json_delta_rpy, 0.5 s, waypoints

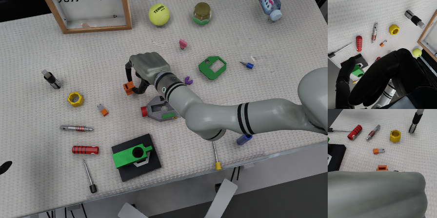R 478 77 61, -15 69 -71, 98 21 0, 19, tips -15 98 107, -32 116 133, -29 87 77, -41 86 60, -60 81 54. L 351 374 187, 37 -56 -75, 89 -2 45, 91, tips 24 73 132, 42 151 141, 36 84 80, 49 85 63, 64 81 53. Camera 154 62 770, 31 -8 -95, -22 -98 0

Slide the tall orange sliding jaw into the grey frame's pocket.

{"right": {"position": {"x": -39.7, "y": -62.3, "z": 9.3}, "rotation": {"roll": 0.1, "pitch": -0.1, "yaw": -6.0}, "grip": 0.00, "thumb": {"thumb_x": 0.0, "thumb_y": -0.1, "thumb_z": 0.1}}, "left": {"position": {"x": 16.4, "y": -82.4, "z": -29.4}, "rotation": {"roll": -3.9, "pitch": 6.5, "yaw": -1.3}, "grip": 0.76, "thumb": {"thumb_x": -1.0, "thumb_y": 5.1, "thumb_z": -2.9}, "index": {"index_x": 0.7, "index_y": -6.8, "index_z": 0.7}}}
